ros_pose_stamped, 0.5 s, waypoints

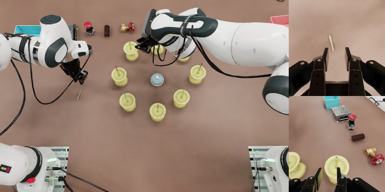R 529 83 150, 16 69 -71, 97 -25 -2, 31. L 369 368 98, -24 2 -97, -43 -90 9, 31. Camera -36 21 1051, 32 4 -95, 0 -100 -4
right_pose: {position: {x: 0.5289, y: 0.0827, z: 0.1496}, orientation: {x: -0.735, y: -0.562, z: -0.296, w: 0.240}}
right_gripper: {position: 0.0313}
left_pose: {position: {x: 0.3694, y: 0.3683, z: 0.0982}, orientation: {x: 0.966, y: -0.226, z: -0.122, w: 0.019}}
left_gripper: {position: 0.0310}

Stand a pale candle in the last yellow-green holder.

right_pose: {position: {x: 0.5418, y: 0.0905, z: 0.1352}, orientation: {x: -0.738, y: -0.557, z: -0.304, w: 0.228}}
right_gripper: {position: 0.0315}
left_pose: {position: {x: 0.3582, y: 0.3906, z: 0.0543}, orientation: {x: 0.966, y: -0.141, z: -0.216, w: -0.031}}
left_gripper: {position: 0.0318}
